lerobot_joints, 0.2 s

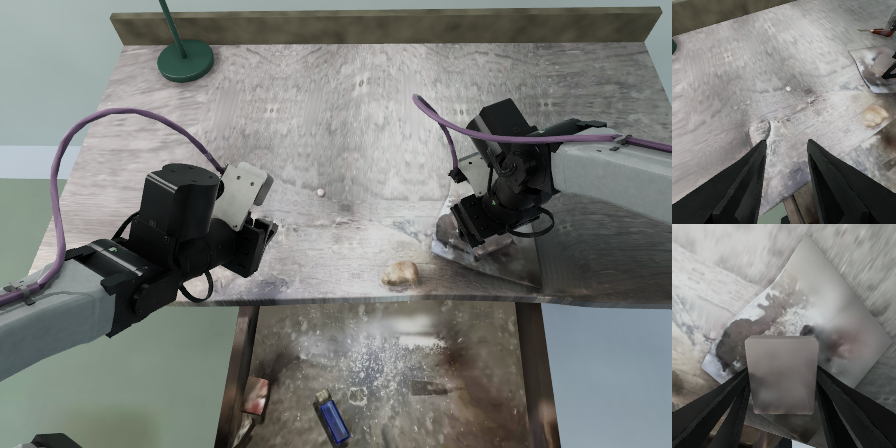R joints 26 123 86 -43 0 0, 396 -153 23, 18 8 -98, 45 -89 1, 60. L joints -27 81 40 -2 0 0, 340 182 117, 66 -32 -68, -44 -90 -1, 41. Camera 19 29 672, 50 7 -86, 5 -100 -5
{"right_j1.pos": 26.5, "right_j2.pos": 122.6, "right_j3.pos": 86.4, "right_j4.pos": -42.8, "right_j5.pos": 0.4, "right_j6.pos": -0.2, "right_grip.pos": 67, "left_j1.pos": -26.5, "left_j2.pos": 80.6, "left_j3.pos": 39.9, "left_j4.pos": -2.4, "left_j5.pos": -0.4, "left_j6.pos": 0.0, "left_grip.pos": 46}

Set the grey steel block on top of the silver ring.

{"right_j1.pos": 26.5, "right_j2.pos": 122.6, "right_j3.pos": 86.4, "right_j4.pos": -42.7, "right_j5.pos": 0.4, "right_j6.pos": -0.3, "right_grip.pos": 29, "left_j1.pos": -26.5, "left_j2.pos": 80.6, "left_j3.pos": 39.9, "left_j4.pos": -2.4, "left_j5.pos": -0.4, "left_j6.pos": 0.0, "left_grip.pos": 46}
